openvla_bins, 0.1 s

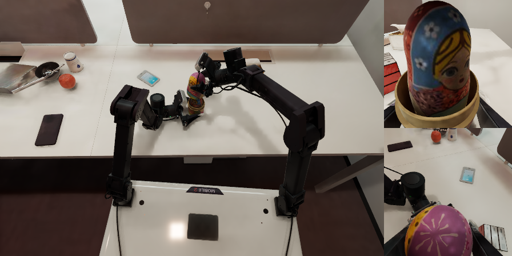R 19 -185 873, -81 1 59, 35 -80 49, 64. L 17 -94 1016, 96 -16 23, 26 83 -50, 87. Camera 866, 1 -51 -86

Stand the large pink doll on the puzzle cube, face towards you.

128 128 128 128 128 128 150 128 128 128 128 128 128 255
